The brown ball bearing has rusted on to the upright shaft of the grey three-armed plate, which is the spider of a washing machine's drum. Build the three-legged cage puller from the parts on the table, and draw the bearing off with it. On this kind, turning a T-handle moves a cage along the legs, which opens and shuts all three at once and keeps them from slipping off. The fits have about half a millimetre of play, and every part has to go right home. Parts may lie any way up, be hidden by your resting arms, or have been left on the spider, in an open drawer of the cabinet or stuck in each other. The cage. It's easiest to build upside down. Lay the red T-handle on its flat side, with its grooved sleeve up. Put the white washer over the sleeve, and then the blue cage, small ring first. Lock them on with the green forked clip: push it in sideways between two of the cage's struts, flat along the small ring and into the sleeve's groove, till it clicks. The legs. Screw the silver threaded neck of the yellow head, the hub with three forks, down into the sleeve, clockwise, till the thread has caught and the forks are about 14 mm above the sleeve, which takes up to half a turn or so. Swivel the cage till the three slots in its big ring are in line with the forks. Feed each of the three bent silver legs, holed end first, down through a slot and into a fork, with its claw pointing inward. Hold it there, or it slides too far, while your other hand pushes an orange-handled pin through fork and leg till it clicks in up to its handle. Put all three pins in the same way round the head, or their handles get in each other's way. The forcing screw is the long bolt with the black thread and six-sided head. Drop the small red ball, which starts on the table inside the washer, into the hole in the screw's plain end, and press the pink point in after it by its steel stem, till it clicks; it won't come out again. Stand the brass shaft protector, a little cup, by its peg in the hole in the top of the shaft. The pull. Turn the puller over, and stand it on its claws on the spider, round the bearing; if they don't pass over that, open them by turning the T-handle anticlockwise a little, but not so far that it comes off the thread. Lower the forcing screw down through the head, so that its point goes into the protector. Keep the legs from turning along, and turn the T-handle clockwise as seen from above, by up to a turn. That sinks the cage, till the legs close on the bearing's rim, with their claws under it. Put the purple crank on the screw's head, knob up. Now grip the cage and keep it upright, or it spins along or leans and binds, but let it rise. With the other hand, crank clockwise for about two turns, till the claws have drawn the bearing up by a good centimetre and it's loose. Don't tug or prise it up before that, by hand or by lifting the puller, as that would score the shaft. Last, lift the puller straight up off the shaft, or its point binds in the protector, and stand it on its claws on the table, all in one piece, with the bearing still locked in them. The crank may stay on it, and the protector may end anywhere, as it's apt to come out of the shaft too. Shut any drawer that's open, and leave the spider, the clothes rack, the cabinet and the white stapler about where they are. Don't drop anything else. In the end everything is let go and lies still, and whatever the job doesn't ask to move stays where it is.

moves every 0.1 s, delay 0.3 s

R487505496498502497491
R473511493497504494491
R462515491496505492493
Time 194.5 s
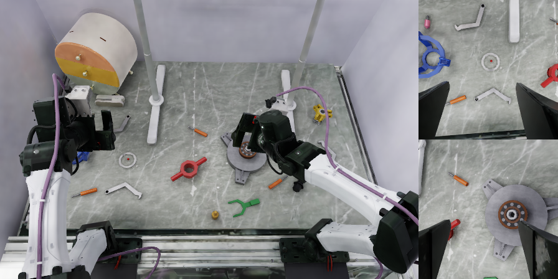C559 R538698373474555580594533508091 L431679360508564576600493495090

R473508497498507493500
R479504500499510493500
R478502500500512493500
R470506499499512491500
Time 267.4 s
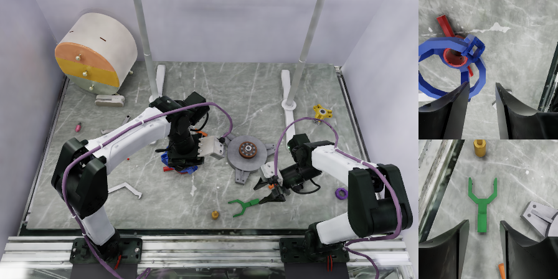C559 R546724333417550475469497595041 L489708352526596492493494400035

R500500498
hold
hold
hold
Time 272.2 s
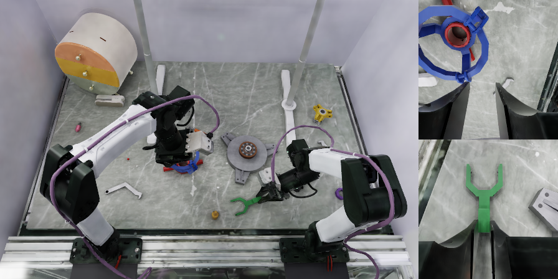C559 R548731334419554476469496595015 L480704353527596495495496400035

R471479533493505504490 L488500484501499482500
R469482536493505504490 L494499488503499480500
R468484537494506505490 L497500490503499479500
R465487538495506505490 L499501492503499479500
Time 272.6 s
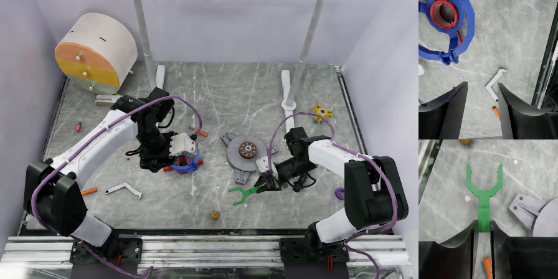C559 R546725341420556478470495595015 L471703349532595494498494400041

R462490537495505506490 L500502494503499478500
R461492536496505507490 L501502494504500478500
R458495535496505508490 L503503497504500478500
R457496534496505508490 L504504499505500477500
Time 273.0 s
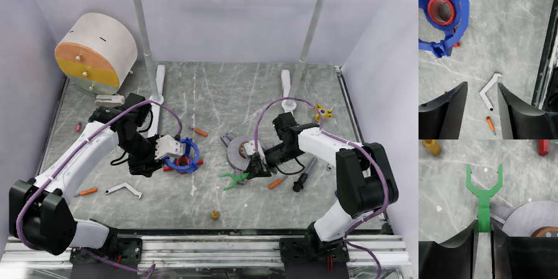C559 R538724352420557480474498596015 L467705346547588497502496400041

R459496531497504508490 L506503501505500478500
R457497531497503509490 L507506504506499475500
R456498529497503510490 L508507508507499473500
R465495521497502509490 L510511514507498470500
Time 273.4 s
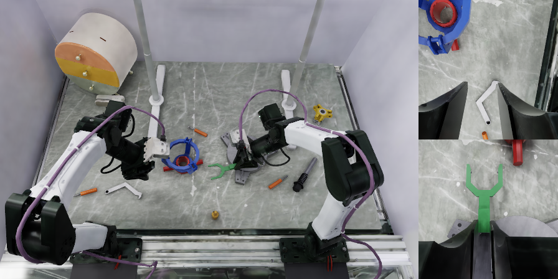C559 R529727361420557482478500598015 L465708345561579501507496400041

R475491513498500508490 L512512519508498469500
R485487506498499508490 L515515523507499470500
R488486504499499507490 L515513524508499472500
R489487502498498507490 L515507523509499475500
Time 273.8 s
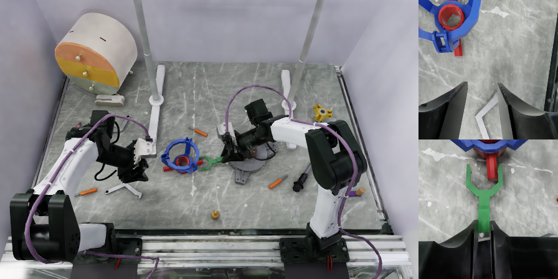C559 R520730368418555485482501598015 L464713348576565507512496401041

R490488501498498507490 L513503520509498479500
R490489500498497507490 L511499517508499482500
R492492497498497506490 L509498514506499484500
R494494495497497505490 L508498511503499486500
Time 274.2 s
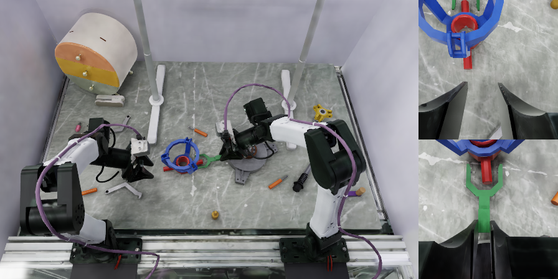C559 R519729370417554486484500599015 L466721354588547511515495401041

R496496495498498504490 L507499507502498487500
R497497497499499503490 L507499504501498488500
R499499498 L506499504500498488500
L506499504500499489500
